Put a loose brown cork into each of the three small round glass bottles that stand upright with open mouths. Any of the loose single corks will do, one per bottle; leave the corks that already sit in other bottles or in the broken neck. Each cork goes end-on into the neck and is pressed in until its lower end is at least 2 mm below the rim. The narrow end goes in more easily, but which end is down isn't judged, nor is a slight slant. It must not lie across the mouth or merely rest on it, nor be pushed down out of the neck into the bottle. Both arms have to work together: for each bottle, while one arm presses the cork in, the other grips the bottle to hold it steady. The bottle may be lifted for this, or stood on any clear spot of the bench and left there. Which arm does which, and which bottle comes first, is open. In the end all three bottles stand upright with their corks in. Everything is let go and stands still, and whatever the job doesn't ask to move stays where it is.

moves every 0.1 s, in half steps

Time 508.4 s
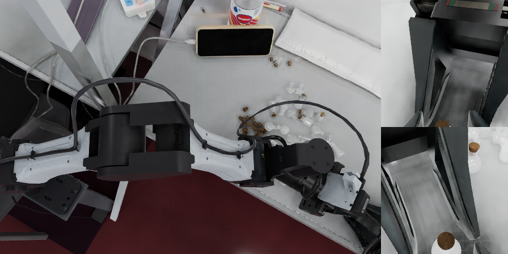C574 R575696264442546567576501565038 L576692263584535458454504411029

R509450509 L505408504500498496500
R508434510507502501500 L504392507501498493500
R508430510508504502500 L504384507500498491500
R508428511509504500511 L488382516501498490520
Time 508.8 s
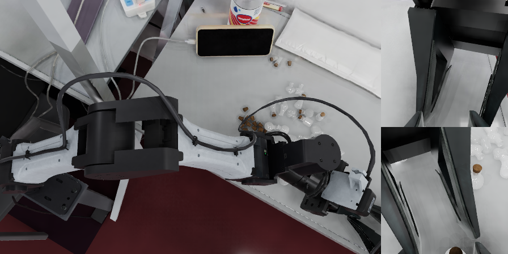C574 R574689263441547565575504566041 L575685263583538458454502411034

R509426513511502499511 L472380524500498488520
R513424516511502499506 L457378530500498488510
R517424518511502496500 L448382535501498490500
R512446514510502497500 L465406535501496490500
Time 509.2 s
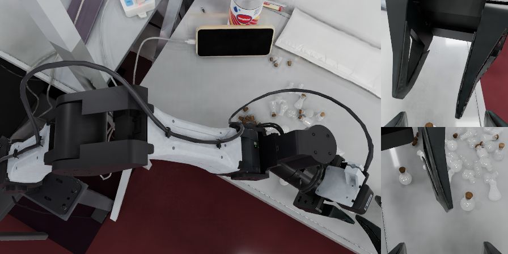C574 R575678264441546567576502565049 L568675263581537455451501413049

R507472508506502499500 L485424535503494489500
R503488505 L496444539503492489500
R503490505 L497454540504490491500
R503490505 L500452541504488491500
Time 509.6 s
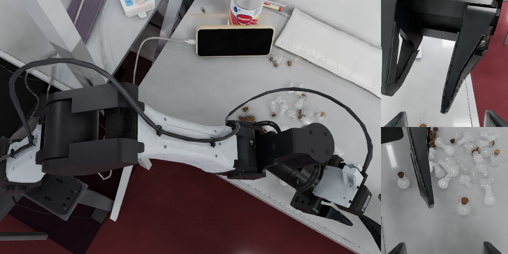C574 R575677264442545567576501565049 L567673262581537454450501413049

R503490505 L501450543504488491500
R502492504 L502450538503490489500
R502494504 L503464526502492492500
R501496502 L502486512503494496500
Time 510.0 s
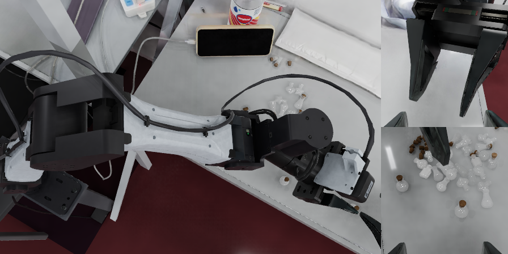C574 R575676265442544568576501565049 L567666267584533457453504412049

L502504504
L501506502
hold
hold
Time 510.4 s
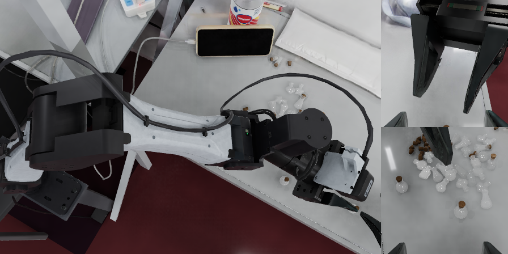C574 R575676265442544568576501565049 L567666268585534459455505411049

hold
hold
hold
hold
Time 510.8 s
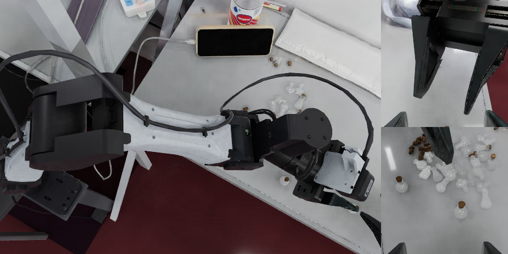C574 R576676265442544568576501565049 L567666268585533459455505411049

hold
hold
hold
hold
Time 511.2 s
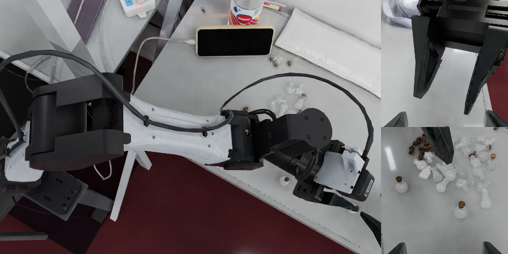C574 R575676265442544568576501565049 L567666268585533459455505411049

hold
hold
hold
hold
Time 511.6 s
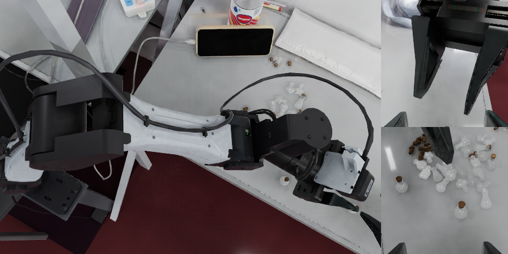C574 R576676265442544568576501565049 L567666268585533459455505411049

done
